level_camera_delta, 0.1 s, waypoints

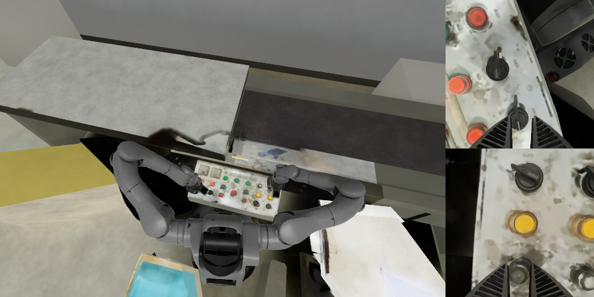R 318 1312 479, 7 99 13, -98 4 18, 24. L -168 1292 464, 2 99 14, -56 13 -82, 22. Camera 1354, -1 86 51, 100 1 0

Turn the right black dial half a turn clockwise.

R501499502501506501498 L499497506502502500501
